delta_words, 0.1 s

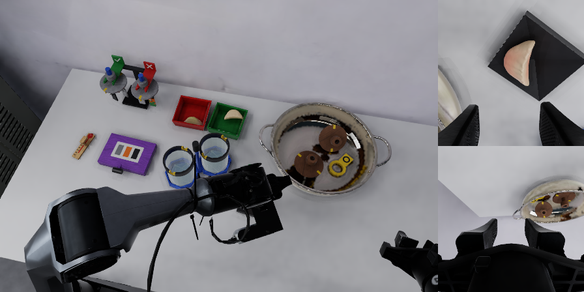R 353 586 120, 25 73 64, -94 1 35, 42. L 95 698 255, 18 94 29, -94 25 -24, 39. Camera 796, 0 88 48, 100 0 0

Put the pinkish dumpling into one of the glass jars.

R right 0 tipaway 0 open 1 L right 5 down 32 tipaway 1 cw 5 tipleft 3 open 1
